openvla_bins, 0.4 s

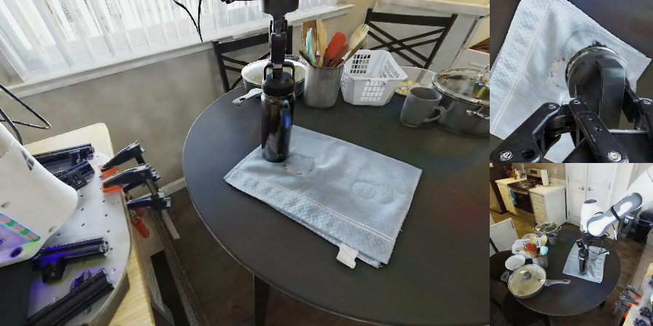R 73 -211 534, 7 72 69, 11 -69 71, 40. Camera 482, -5 -72 -69

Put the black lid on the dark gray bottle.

126 94 96 128 128 128 254
